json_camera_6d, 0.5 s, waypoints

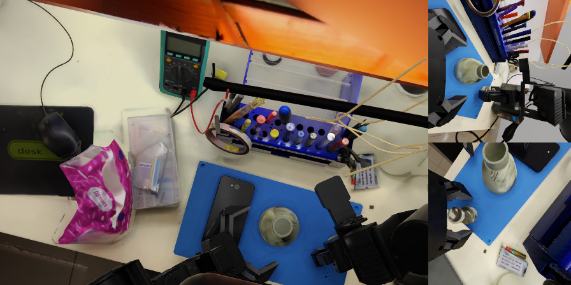R 238 199 1016, 0 15 99, 91 -40 6, 74. L 100 170 1002, 85 -37 37, 44 88 -14, 107. Camera 1051, 0 -15 -99
{"right": {"position": [0.238, 0.199, 1.016], "rotation": [-0.404, -0.904, 0.142, 0.915, -0.400, 0.057], "gripper": 0.074}, "left": {"position": [0.100, 0.170, 1.002], "rotation": [0.277, -0.284, -0.918, 0.444, 0.885, -0.140], "gripper": 0.107}}

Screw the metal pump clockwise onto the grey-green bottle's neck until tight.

{"right": {"position": [0.238, 0.199, 1.016], "rotation": [-0.405, -0.903, 0.142, 0.914, -0.401, 0.058], "gripper": 0.073}, "left": {"position": [0.130, 0.156, 1.011], "rotation": [0.279, -0.281, -0.918, 0.440, 0.887, -0.138], "gripper": 0.107}}
